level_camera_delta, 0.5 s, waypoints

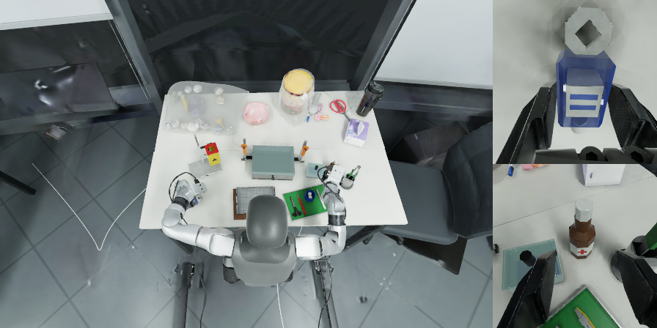R 381 1049 522, 36 47 81, 91 0 -41, 51. L -266 1143 418, 0 100 0, 48 0 -88, 40. Camera 1160, -1 88 48, 100 1 0

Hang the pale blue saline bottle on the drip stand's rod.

R500500500500500500501 L511442516525482490488
